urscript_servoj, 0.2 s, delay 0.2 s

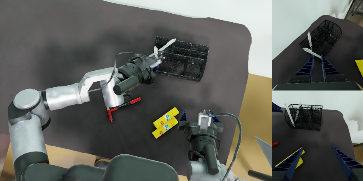R joints 24 -13 8 -134 -13 49 -94, 335 -216 90, 79 14 -60, 18 -98 1, 103. L joints -51 41 -57 -99 29 46 63, 487 -5 126, 58 -48 -65, -71 -69 -12, 28. Camera 191 5 1278, 15 3 -99, 22 -98 0
servoj([0.4202, -0.2227, 0.1355, -2.3395, -0.2209, 0.8564, -1.6490]) # right
rq_move(0) # right
servoj([-0.8946, 0.7132, -0.9996, -1.7362, 0.5107, 0.8054, 1.0981]) # left
rq_move(186) # left

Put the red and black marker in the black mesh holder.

servoj([-0.9610, 0.7388, -1.0300, -1.8057, 0.6781, 0.9941, 1.1542]) # left
